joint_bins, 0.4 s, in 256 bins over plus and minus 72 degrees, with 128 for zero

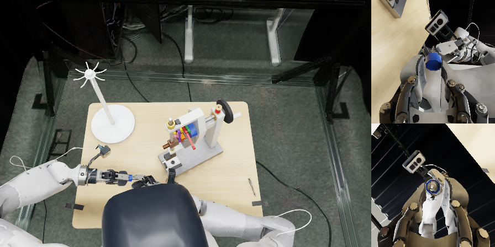R joints -67 -54 15 -120 71 1 -28, 319 118 159, 55 79 -27, -62 17 -77, 24. L joints 16 -27 32 -92 -59 -45 -41, 325 154 166, 1 -97 -23, -12 -23 96, 24. Camera 17 -44 1255, 44 -3 -90, -1 -100 2

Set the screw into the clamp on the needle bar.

126 134 128 122 127 127 128 49 128 128 128 128 128 128 128 0
